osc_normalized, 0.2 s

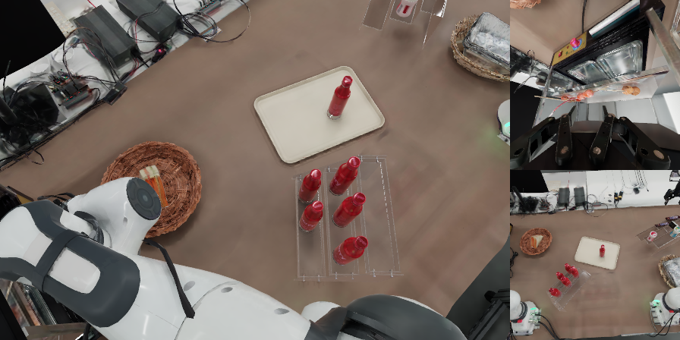R 531 275 350, 47 71 -53, -83 55 0, 53. Camera 147 10 1018, 28 -26 -92, -66 -75 0

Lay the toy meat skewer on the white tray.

[0.002, -0.002, 0.000, 0.000, 0.000, 0.000, -0.27]
